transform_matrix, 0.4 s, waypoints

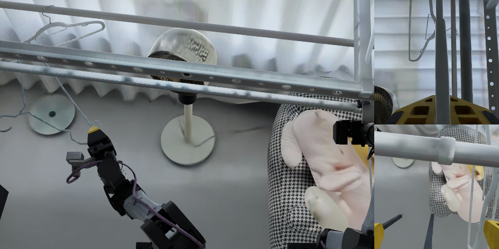R 274 -277 318, 48 0 -88, 1 -100 1, 94. L 311 448 233, 91 42 0, -1 2 100, 6. Camera -248 179 1445, 43 0 -90, 1 -100 0
right matrix: 0.878 0.008 0.478 0.274 0.012 -1.000 -0.005 -0.277 0.478 0.010 -0.878 0.318; gripper: 0.094
left matrix: -0.416 -0.009 0.909 0.311 0.909 0.019 0.416 0.448 -0.021 1.000 0.000 0.233; gripper: 0.006

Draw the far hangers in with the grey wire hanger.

left matrix: -0.656 -0.010 0.755 0.279 0.755 0.009 0.656 0.504 -0.013 1.000 0.002 0.238; gripper: 0.000
